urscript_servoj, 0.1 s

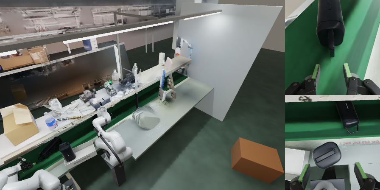R joints -7 -90 -10 -166 -6 105 -7, 238 -369 397, 49 -1 -87, -2 -100 0, 91. L joints -68 -39 103 -144 -21 146 118, 457 412 120, 37 -67 -64, -88 -48 -1, 52. Camera -933 38 1635, 58 -55 -60, -69 -72 0
servoj([-0.1233, -1.5677, -0.1693, -2.8976, -0.0985, 1.8409, -0.1137]) # right
rq_move(0) # right
servoj([-1.1929, -0.6830, 1.8016, -2.5215, -0.3724, 2.5446, 2.0615]) # left
rq_move(108) # left

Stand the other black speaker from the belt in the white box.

servoj([-1.2220, -0.6941, 1.8276, -2.5197, -0.3772, 2.5697, 2.0497]) # left
rq_move(109) # left
